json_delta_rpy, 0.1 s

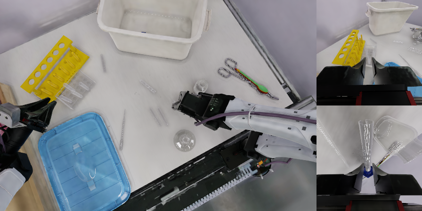R 181 -297 29, 29 -42 -86, 70 -52 49, 27. L 435 216 121, 58 -81 -10, -81 -58 2, 23. Camera 141 -27 741, 19 -9 -98, -47 -88 -1

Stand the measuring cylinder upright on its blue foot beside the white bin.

{"right": {"position": {"x": 0.7, "y": -0.6, "z": -2.6}, "rotation": {"roll": 0.1, "pitch": 0.1, "yaw": -0.4}, "grip": 0.30}}
